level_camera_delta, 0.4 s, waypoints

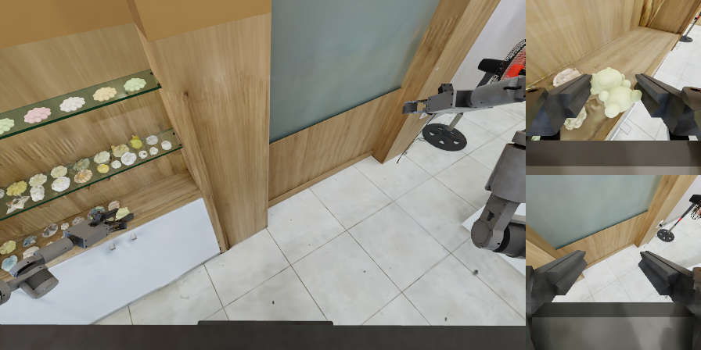R 469 461 631, 2 68 73, 100 -1 -2, 74. L -566 872 520, 28 53 80, 94 0 -33, 57. Base. Camera 967, -1 77 64, 100 1 0

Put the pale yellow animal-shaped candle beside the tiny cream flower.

L501505499500500500495 B500500500
